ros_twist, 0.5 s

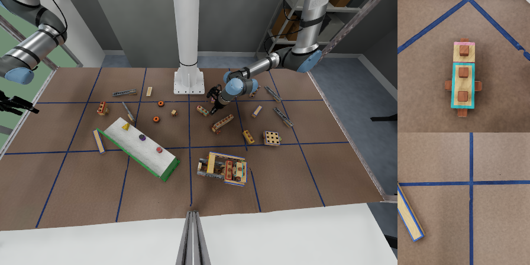R 453 -828 238, 3 12 -99, 1 -99 -12, 88. L 354 170 72, -17 -19 -97, -75 66 0, 46. Camera 857 1 809, -41 7 -91, 6 100 5

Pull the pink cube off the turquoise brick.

right_twist: {linear: {x: 0.000, y: 0.000, z: 0.000}, angular: {x: 0.00, y: 0.00, z: 0.00}}
right_gripper: {position: 0.088}
left_twist: {linear: {x: -0.003, y: -0.010, z: -0.004}, angular: {x: 0.00, y: 0.00, z: -0.01}}
left_gripper: {position: 0.047}
